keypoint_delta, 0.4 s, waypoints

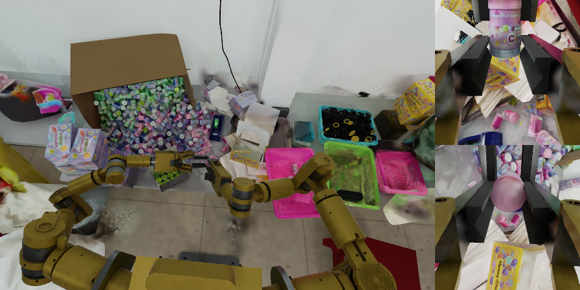R -19 976 455, -27 66 71, 12 -70 70, 24. L -42 995 479, 93 33 16, -12 70 -70, 26. Camera 1243, 1 87 49, 100 -2 0

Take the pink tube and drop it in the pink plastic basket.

R500500500503484517497517484 L500500500497514485502484515
